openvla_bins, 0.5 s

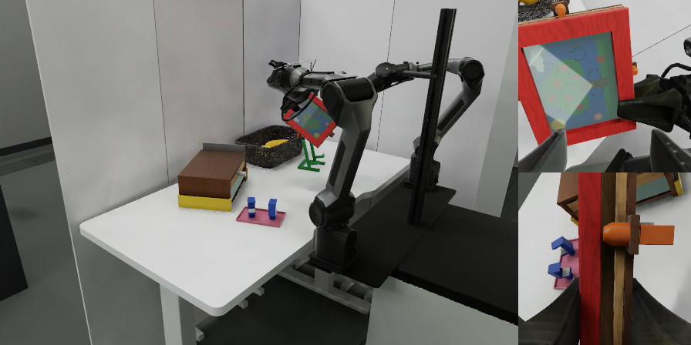R 236 -194 1408, -81 58 2, 13 14 98, 26. L 144 -220 1289, 39 9 91, 69 -69 -23, 49. Camera 636, 1 -92 -38

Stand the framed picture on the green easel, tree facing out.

128 115 123 65 160 148 0 124 124 121 118 121 58 128
